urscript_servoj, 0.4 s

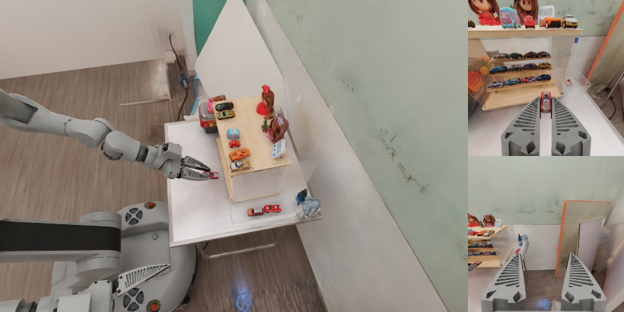R joints -127 4 9 -162 5 -17 5, 338 -274 313, 93 -4 -37, -3 -100 1, 119. L joints 77 26 16 -130 -28 38 22, 472 128 114, 80 -16 -58, -19 -98 1, 27. Camera 482 -331 963, 11 52 -85, 98 -21 0
servoj([-2.2228, 0.0721, 0.1518, -2.8349, 0.0890, -0.2910, 0.0894]) # right
rq_move(2) # right
servoj([1.3501, 0.4589, 0.2747, -2.2606, -0.4885, 0.6695, 0.3869]) # left
rq_move(197) # left

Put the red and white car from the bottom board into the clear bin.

servoj([1.3054, 0.2954, 0.4157, -2.2703, -0.4044, 0.7618, 0.5395]) # left
rq_move(228) # left
